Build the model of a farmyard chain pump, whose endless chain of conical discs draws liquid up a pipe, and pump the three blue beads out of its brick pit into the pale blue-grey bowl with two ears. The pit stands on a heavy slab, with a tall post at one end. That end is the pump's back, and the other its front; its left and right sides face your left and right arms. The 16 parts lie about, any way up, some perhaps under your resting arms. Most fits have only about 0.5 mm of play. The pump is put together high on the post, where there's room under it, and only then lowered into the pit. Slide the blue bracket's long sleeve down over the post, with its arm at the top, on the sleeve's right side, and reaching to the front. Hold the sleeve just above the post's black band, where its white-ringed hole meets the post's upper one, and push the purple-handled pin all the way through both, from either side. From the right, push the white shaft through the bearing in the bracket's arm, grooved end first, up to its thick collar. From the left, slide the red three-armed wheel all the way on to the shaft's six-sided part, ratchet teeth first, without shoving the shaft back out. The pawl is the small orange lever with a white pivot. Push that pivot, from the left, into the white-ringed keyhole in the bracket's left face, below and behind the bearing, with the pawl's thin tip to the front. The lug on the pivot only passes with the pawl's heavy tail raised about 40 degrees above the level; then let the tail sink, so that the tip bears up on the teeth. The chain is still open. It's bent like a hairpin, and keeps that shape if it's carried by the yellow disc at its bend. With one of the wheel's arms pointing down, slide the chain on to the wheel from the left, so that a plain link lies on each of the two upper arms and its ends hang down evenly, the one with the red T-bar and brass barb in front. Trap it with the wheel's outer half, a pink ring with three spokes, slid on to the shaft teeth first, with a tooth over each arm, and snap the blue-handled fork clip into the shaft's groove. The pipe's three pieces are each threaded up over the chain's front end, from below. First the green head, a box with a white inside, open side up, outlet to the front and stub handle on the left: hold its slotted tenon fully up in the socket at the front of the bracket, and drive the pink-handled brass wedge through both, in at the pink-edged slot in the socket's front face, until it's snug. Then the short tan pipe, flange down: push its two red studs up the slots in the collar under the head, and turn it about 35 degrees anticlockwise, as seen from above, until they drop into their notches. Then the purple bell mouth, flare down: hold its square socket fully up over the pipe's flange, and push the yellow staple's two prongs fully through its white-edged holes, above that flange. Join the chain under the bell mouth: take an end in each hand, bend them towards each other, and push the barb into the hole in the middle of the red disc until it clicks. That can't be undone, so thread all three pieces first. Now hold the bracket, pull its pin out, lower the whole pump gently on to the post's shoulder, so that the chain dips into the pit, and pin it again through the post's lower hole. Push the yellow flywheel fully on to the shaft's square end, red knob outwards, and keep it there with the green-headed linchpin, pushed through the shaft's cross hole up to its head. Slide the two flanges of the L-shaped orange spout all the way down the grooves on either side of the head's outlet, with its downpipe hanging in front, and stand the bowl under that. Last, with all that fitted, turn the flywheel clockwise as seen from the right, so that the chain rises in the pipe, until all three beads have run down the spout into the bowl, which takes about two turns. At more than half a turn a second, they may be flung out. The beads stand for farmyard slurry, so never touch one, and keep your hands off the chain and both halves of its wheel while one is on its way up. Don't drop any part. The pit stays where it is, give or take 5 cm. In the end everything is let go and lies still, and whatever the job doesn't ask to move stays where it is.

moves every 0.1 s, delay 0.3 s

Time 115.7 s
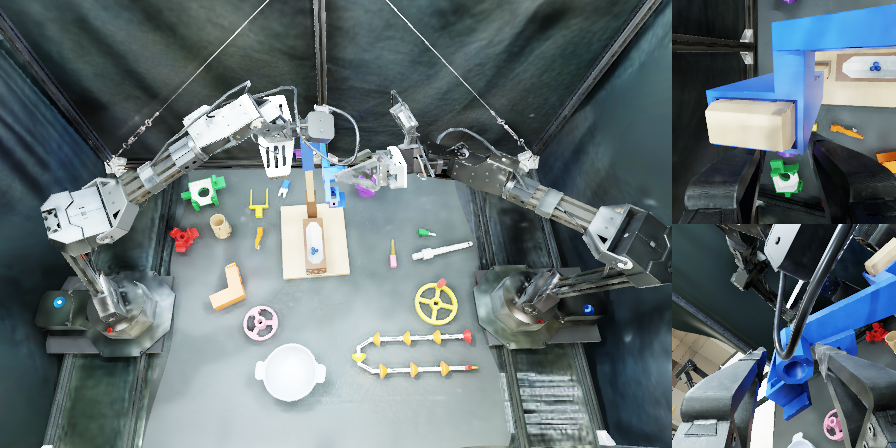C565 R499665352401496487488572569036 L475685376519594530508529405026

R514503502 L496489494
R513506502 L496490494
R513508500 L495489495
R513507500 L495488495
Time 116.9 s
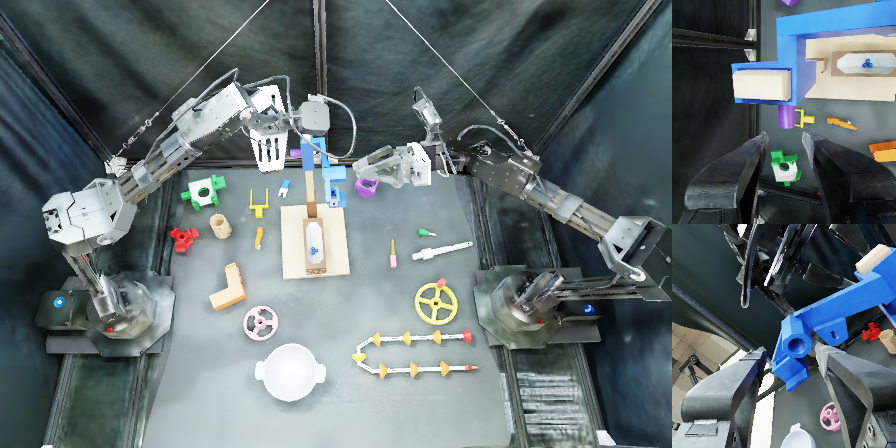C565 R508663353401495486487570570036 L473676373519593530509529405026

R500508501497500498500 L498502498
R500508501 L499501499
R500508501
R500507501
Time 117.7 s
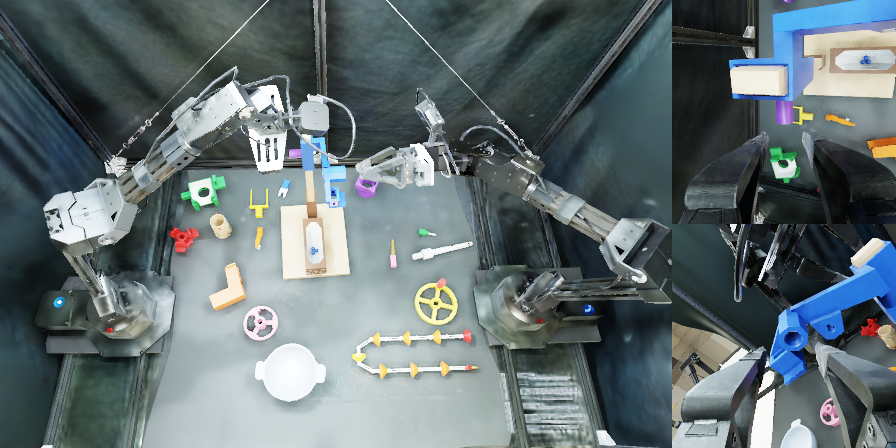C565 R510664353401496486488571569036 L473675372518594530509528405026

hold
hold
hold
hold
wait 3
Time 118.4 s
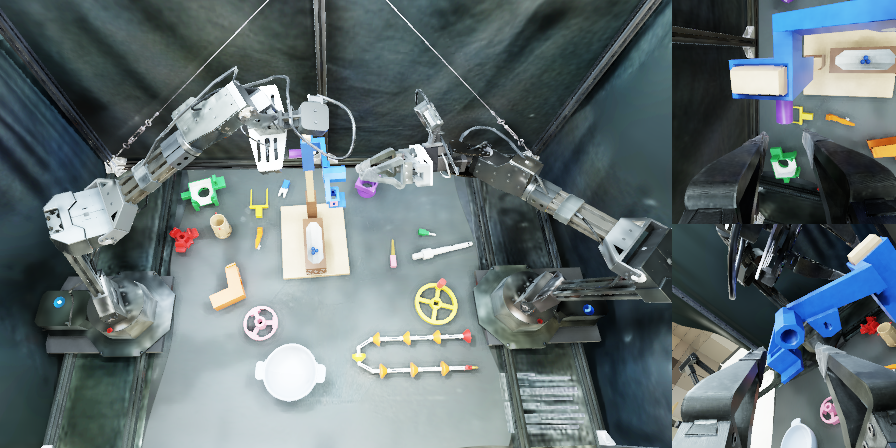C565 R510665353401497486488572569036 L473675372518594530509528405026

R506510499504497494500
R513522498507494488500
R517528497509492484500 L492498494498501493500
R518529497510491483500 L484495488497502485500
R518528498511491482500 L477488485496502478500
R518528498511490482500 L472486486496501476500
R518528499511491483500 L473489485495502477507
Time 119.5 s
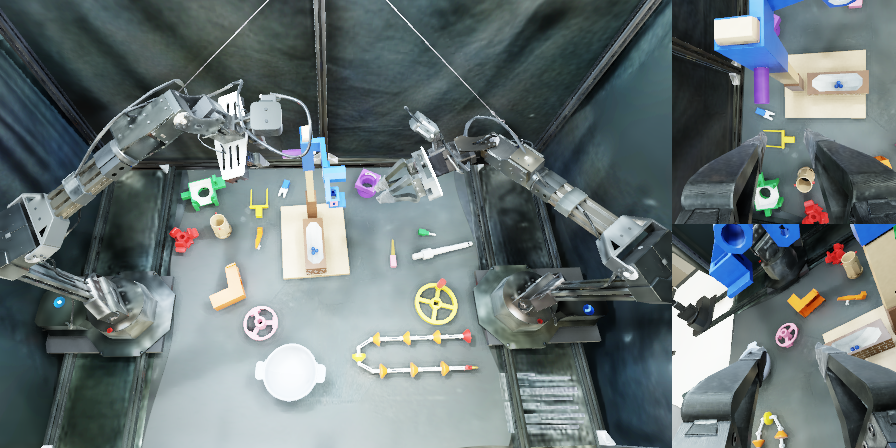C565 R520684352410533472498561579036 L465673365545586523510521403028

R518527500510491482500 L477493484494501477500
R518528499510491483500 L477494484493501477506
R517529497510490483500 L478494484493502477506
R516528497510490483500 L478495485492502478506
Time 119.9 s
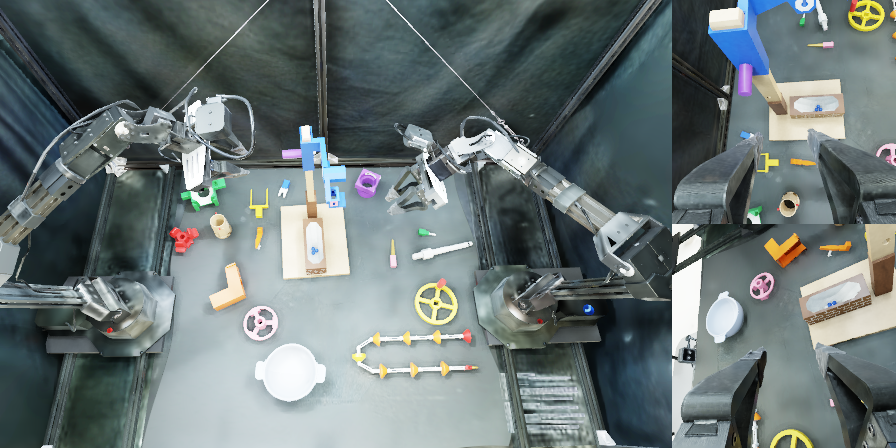C565 R529697351425557468501550587036 L456669358570570516510513401034

R516528497510489482500 L478495485492502478500
R516527497510490482500 L479496484491502478500
R516528497511490483500 L479495484491502477500
R516528497511489483500 L488498490493501485500
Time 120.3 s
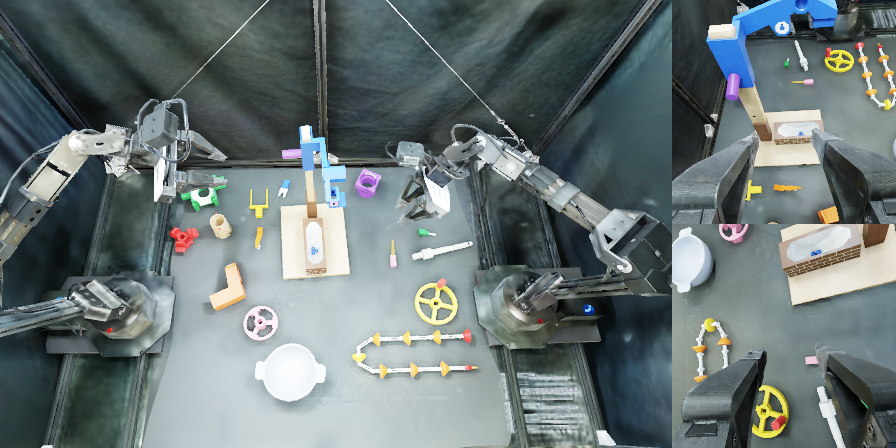C565 R535707351440574468501541591036 L449667353585551511509507401041

R517530497510490482500 L495500497495500492500
R518532497509490482500 L501503499496501497500
R519532497509490482500 L501505502497500499500
R519532497510490482500 L501505503
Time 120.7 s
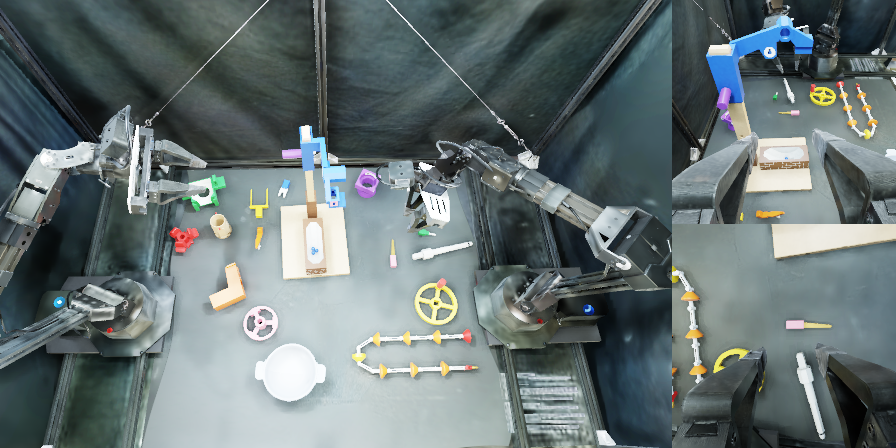C565 R542716351461588472497529596036 L442665347595530507508500400042

R519532496510490482500 L501505503
R519532496510490482504 L501503503
R520532497509490481500 L500503504
R519530498509490482500 L500502502
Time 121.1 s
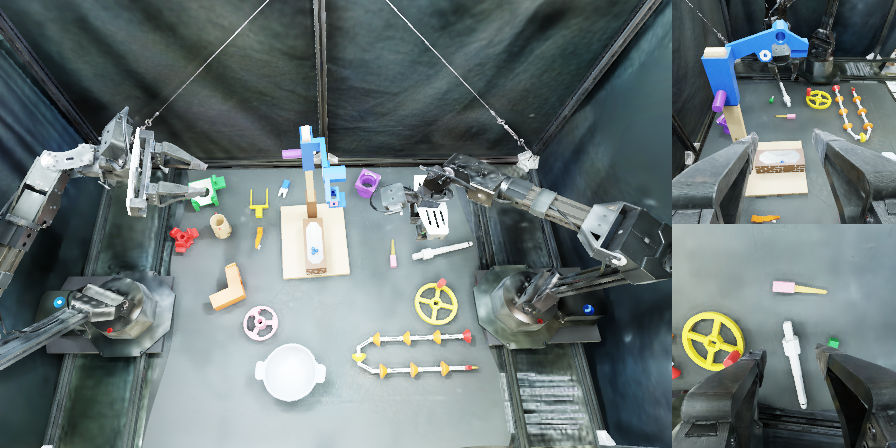C565 R550728351487597481491518598036 L442665346596528506506499400042

R517528497508491484500
R513522498507492488500
R510519499505494492500
R507516499503496496500
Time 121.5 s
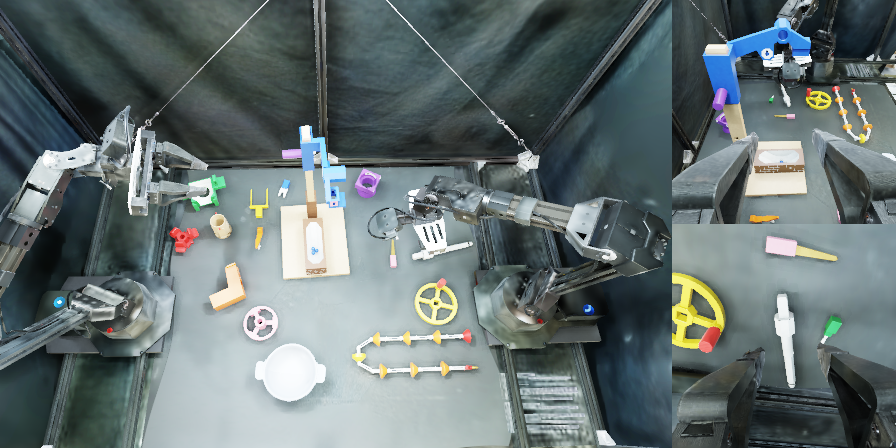C565 R556737351508599491484511598039 L442665347596528506507497400042

R505514499502498498500
R504512499
R503511498501498498500
R504510499
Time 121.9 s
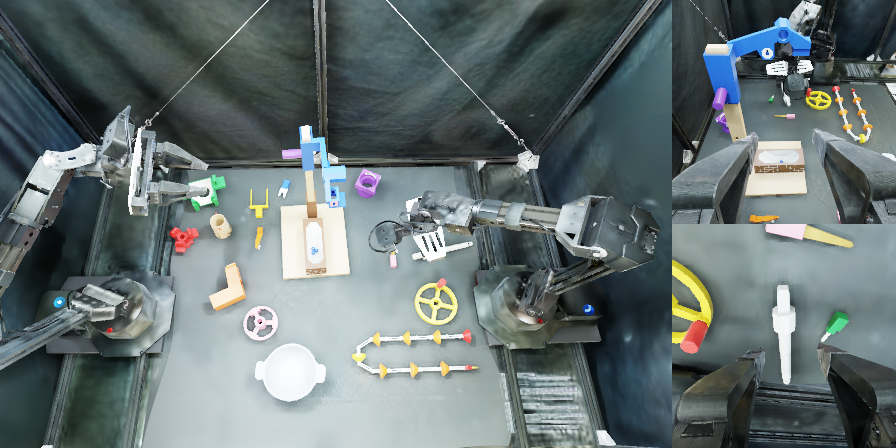C565 R560745351519598498479506598039 L442666347596528506507497400042

R503509498
R504510499
R502507499
R502505499
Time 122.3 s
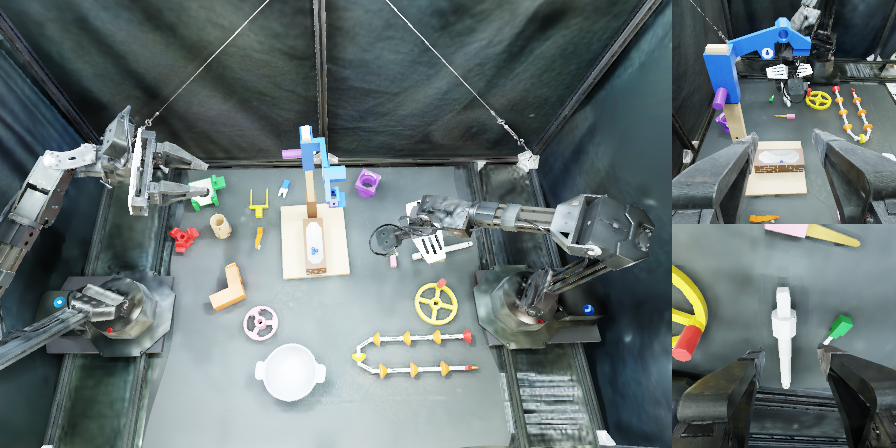C565 R561748351520598499478506597039 L442666347596528506507497400042

R502502498
R502501499
R502501499
R502501499
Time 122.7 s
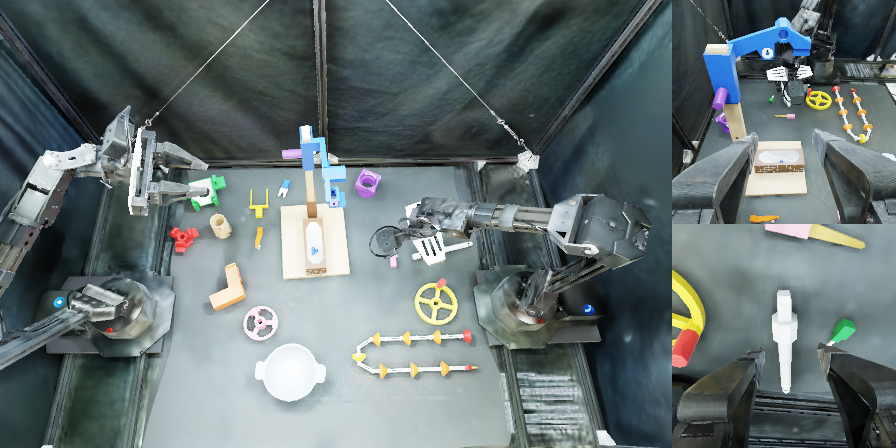C565 R561750351520598499478506597039 L442666347596528506507497400042

hold
hold
hold
hold
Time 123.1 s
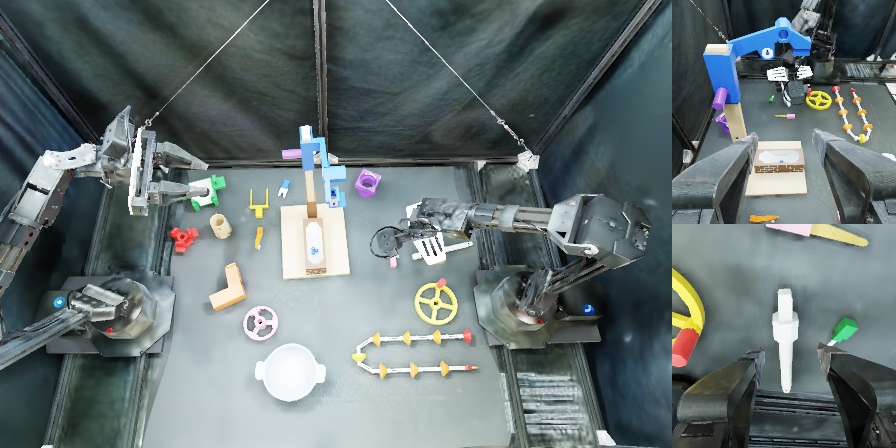C565 R562750351521598499478506597039 L442666347596528506507497400042

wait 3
R501508501501499499500
R503515501
R504519500
R505516499
R504513500
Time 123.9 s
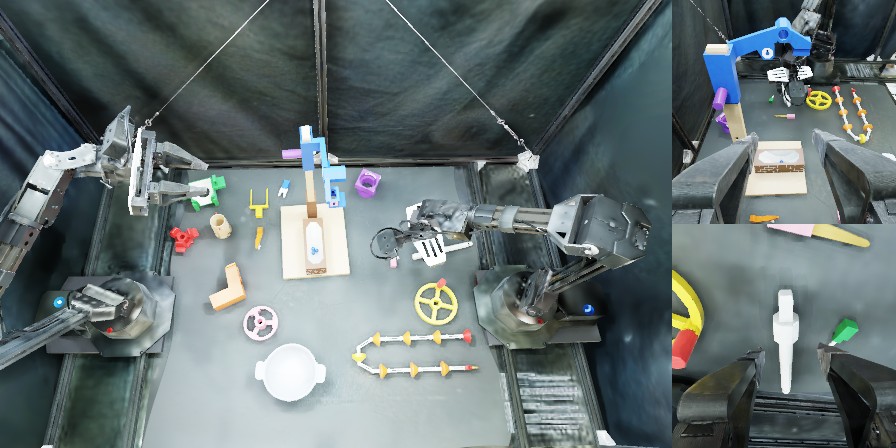C565 R562751351521598500477505597039 L442666347596528506507497400042

R504512501
R504512501
R504511501
R504511501
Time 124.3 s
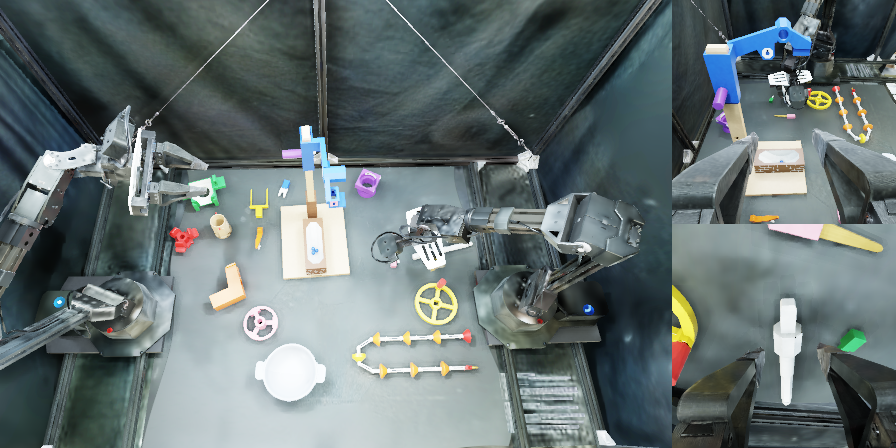C565 R562756351521598501476505597039 L442666347596528506507497400042

R505511501
R504511501
R505508501
R503505501
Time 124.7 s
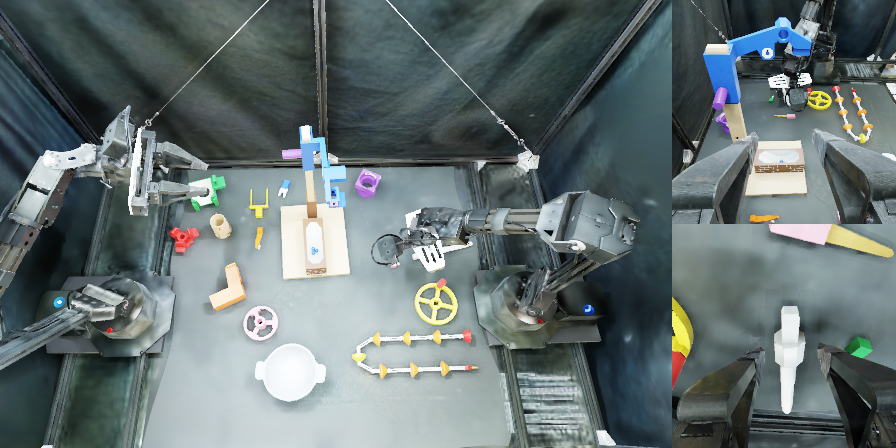C565 R563758351521598501475505597039 L442666347596528506507497400042

R503503501
R504503502
R503502502
R504503501
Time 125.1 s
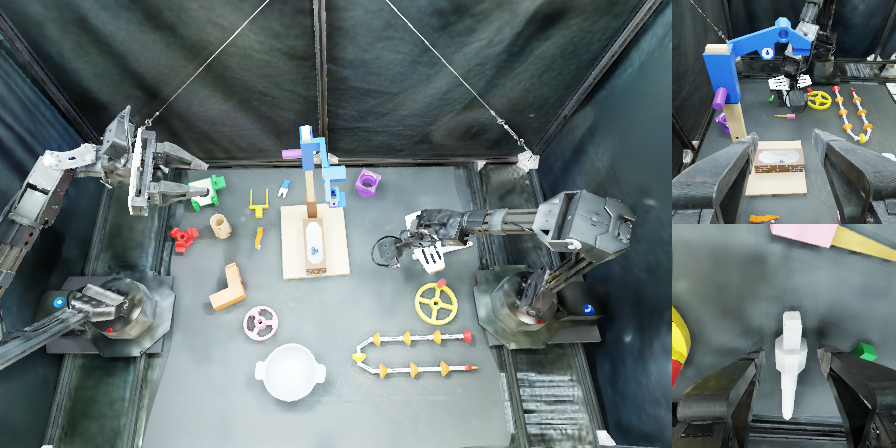C565 R563760351521598501475505597039 L442666347596528506507497400042

R503502501
R502501501
hold
hold
hold
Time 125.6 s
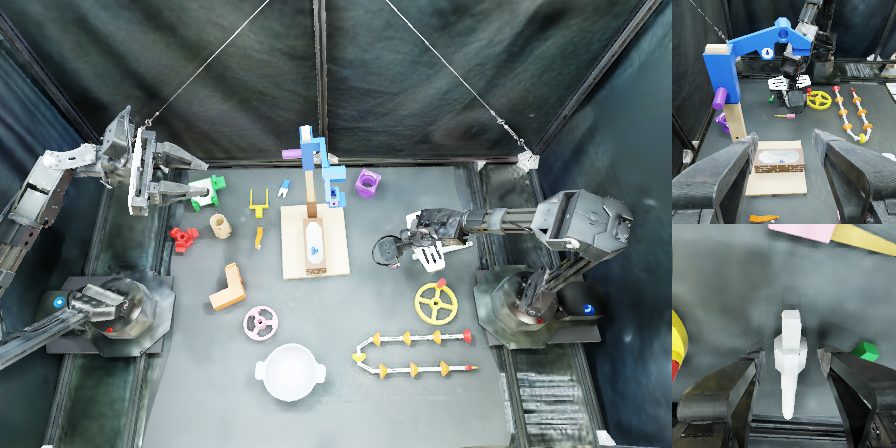C565 R564761351522598500476505597039 L442666347596528506507497400042

hold
R500500500500499499472
R499500500500499500472
R499499500500500500484
R499499500500500500489
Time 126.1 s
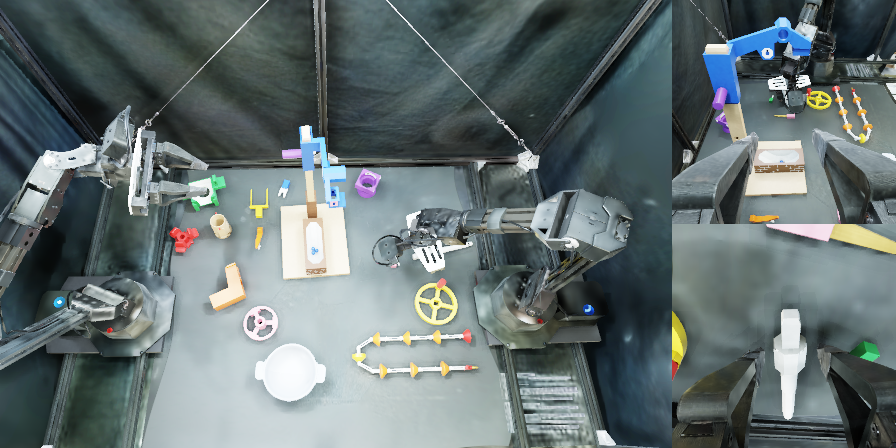C565 R564761351522598500477505597039 L442666347596528506507497400042

R499500500500500500489
R499500500500500500489
R498496501
R498492501
R498481501
R497471501
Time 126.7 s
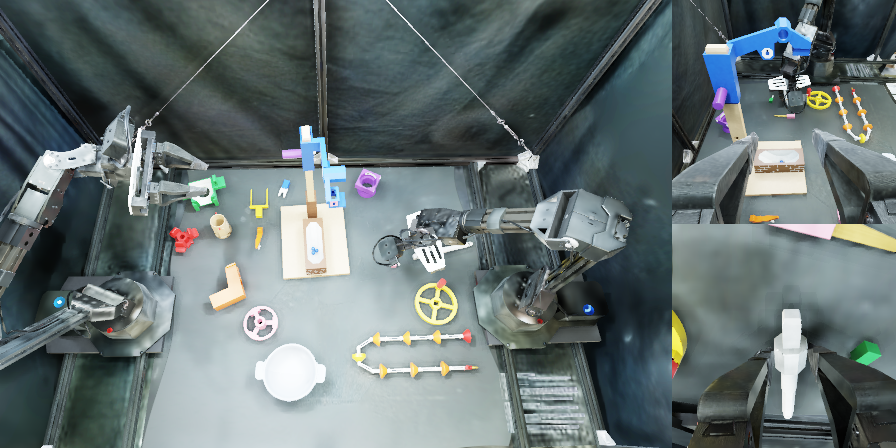C565 R564761351523597500477506597024 L442666347596528506507497400042

R495464501
R496462501
R496473501
R496485501
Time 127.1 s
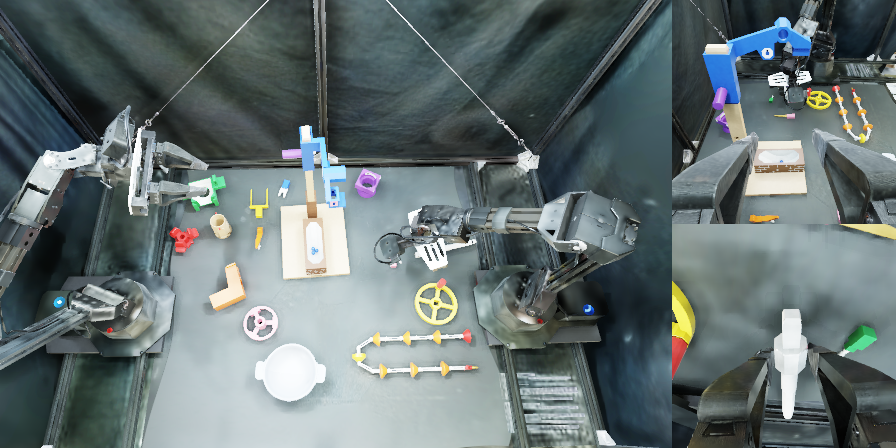C565 R565757351524597499477507597024 L442666347596528506507497400042

R496493502
R496495502
R496495502
R496495501
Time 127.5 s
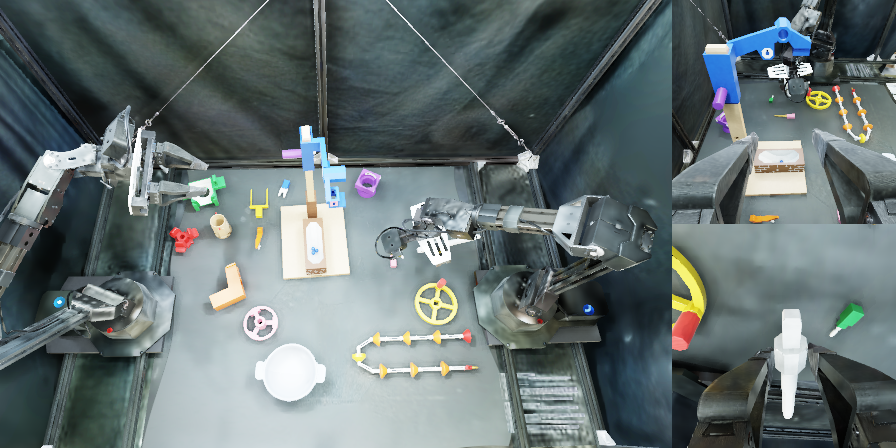C565 R565749351524597499477506597024 L442666347596528506507497400042

R497496501
R498499500
hold
hold
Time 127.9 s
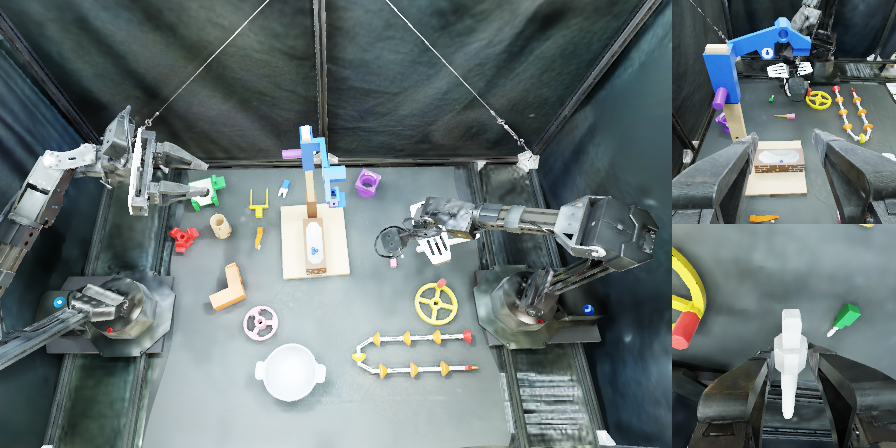C565 R564748351523597500477506597024 L442666347596528506507497400042

hold
R499493501502493496490
R498487501504486492490
R498483501504482488490
R498482501504481487490
R498483501504481486490
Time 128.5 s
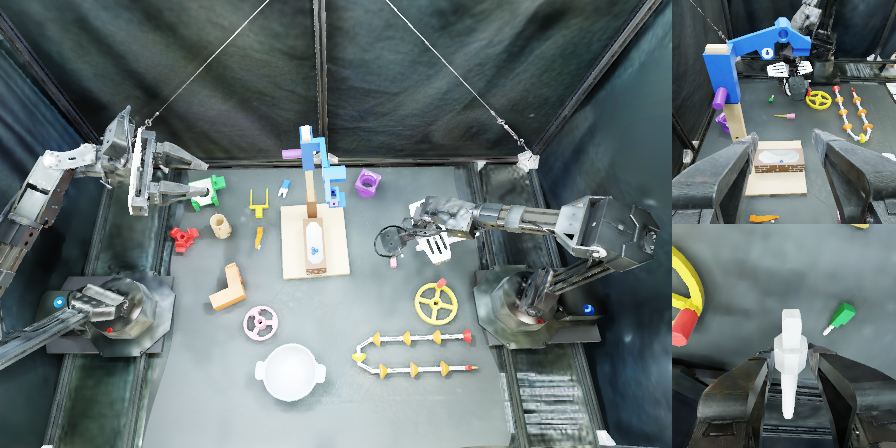C565 R564746352525597502473505596024 L442666347596528506507497400042

R498484502505481486490
R497484502505481486490
R497483502505481485490
R497483502505481485490
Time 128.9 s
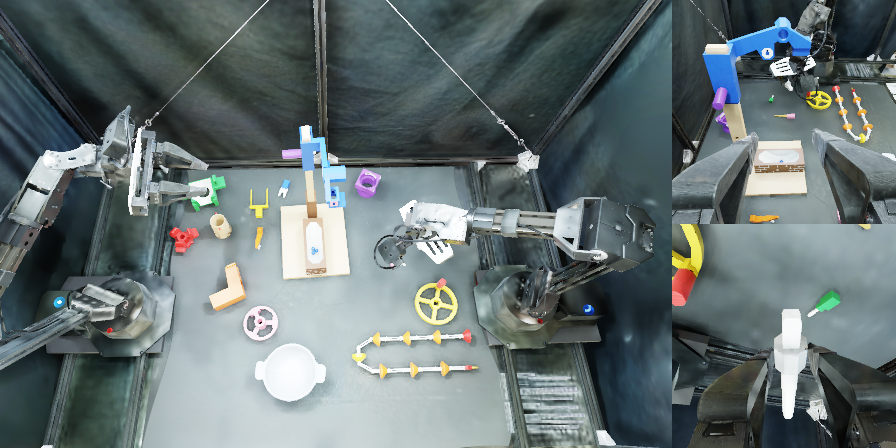C565 R563739353536592514453505588024 L442666347596528506507497400042

R498483502505482485490
R498483502505482484490
R497483503505482484490
R497483503505482484490
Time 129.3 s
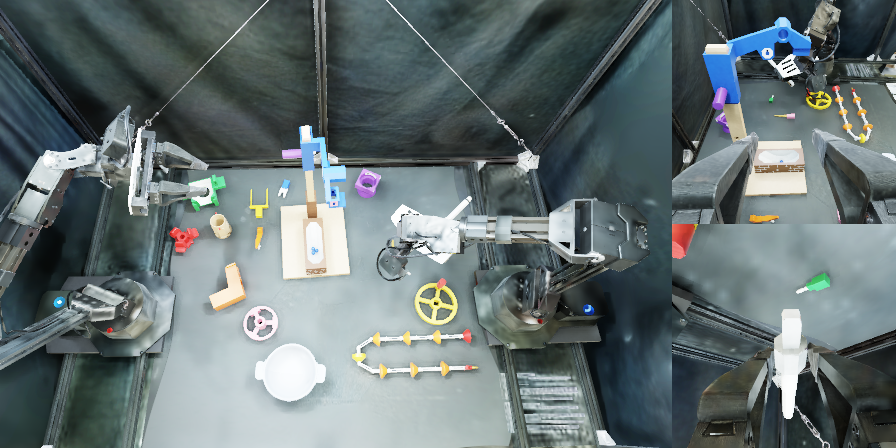C565 R562733354544586527437508577024 L442666347596528506507497400042

R498482503506483484490
R497482503506483484490
R497482502506483483490
R496482502507483483490
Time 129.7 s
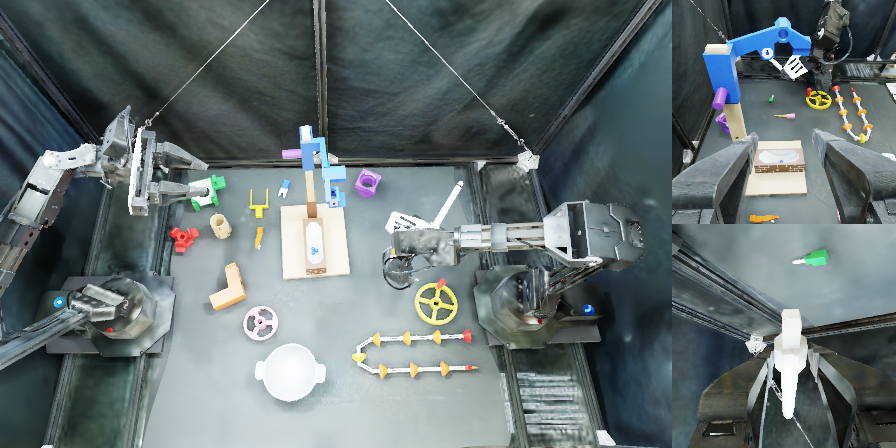C565 R560725355551574544422518560024 L442666347596528506507497400042

R496482503507483483490
R495481503507483483490
R496481503507484483490
R497481503508484482490
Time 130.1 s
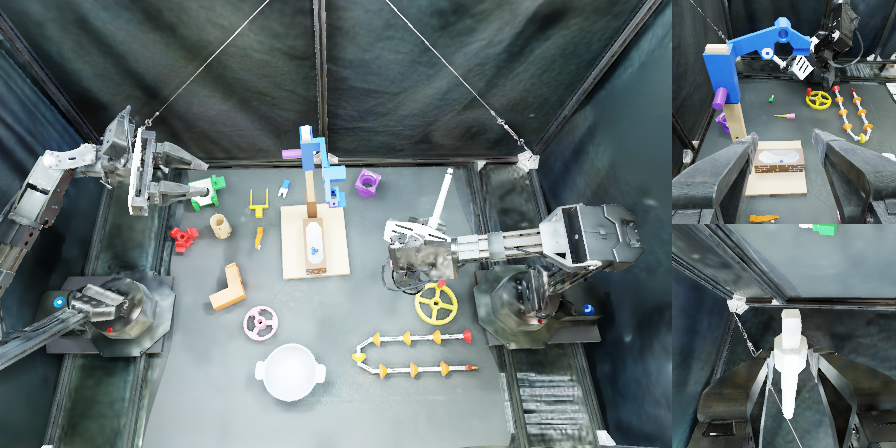C565 R559718356553561559416529545024 L442666347596528506507497400042

R497481503508484482490
R497482502508484481490
R498482502508485481490
R499481502509485481490
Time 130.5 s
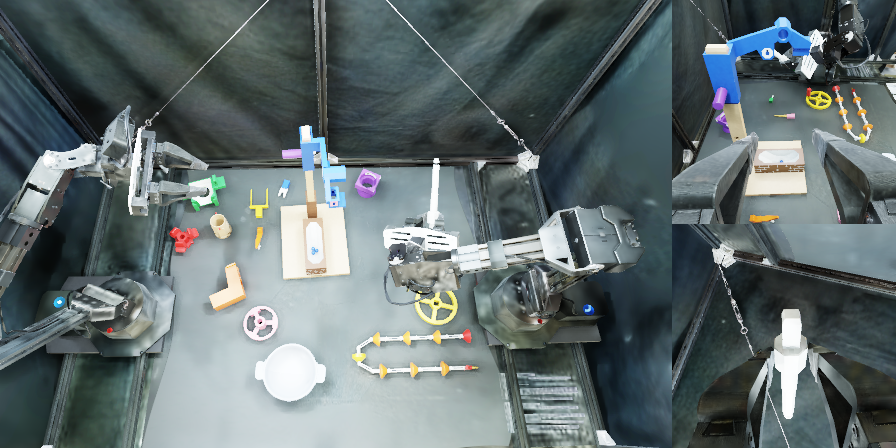C565 R557712357550549571414540533024 L442666347596528506507497400042

R498480502509485481490
R498480503509486481490
R498479502510486481490
R498479502510486481490
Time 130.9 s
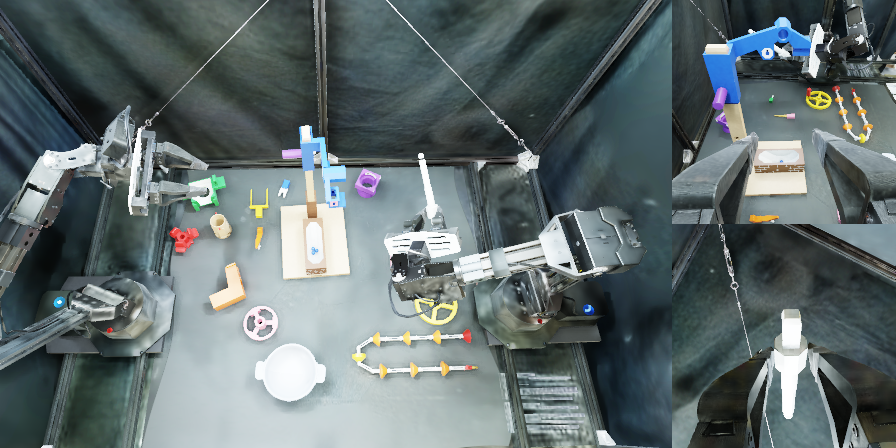C565 R555704357543531585420556520024 L442666347596528506507497400042

R498478502510486482490
R497478502511486482490
R497478501511486481490
R497478501512487481490
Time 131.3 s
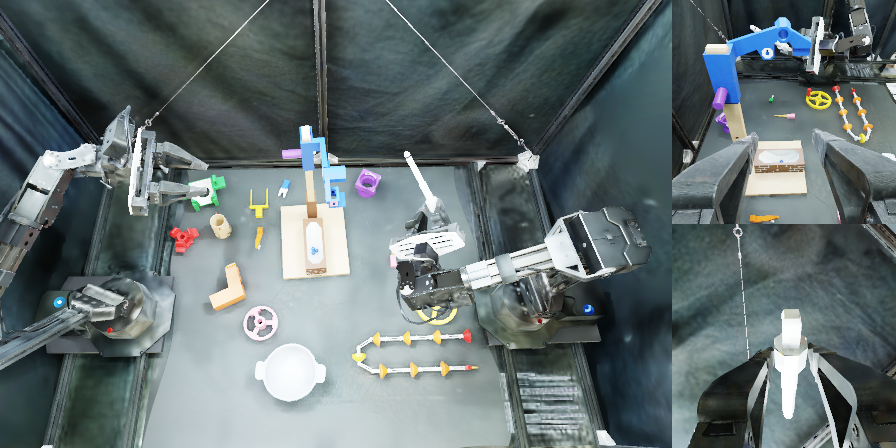C565 R553697358533515593430571514024 L442666347596528506507497400042

R496479501512487481490
R496478501512487481490
R495479500512487481490
R494478500513487482490
